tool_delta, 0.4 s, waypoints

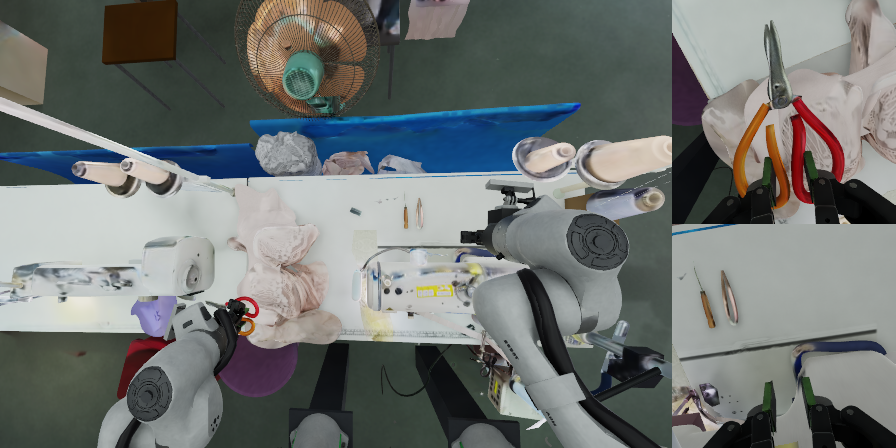R 283 704 8, -1 100 3, 100 1 -2, 28. L -322 720 -203, -5 100 5, 24 -4 97, 30. Camera 912, -9 99 6, 100 9 0

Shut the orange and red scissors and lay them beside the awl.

R453550423500516499501 L430572486506503530470
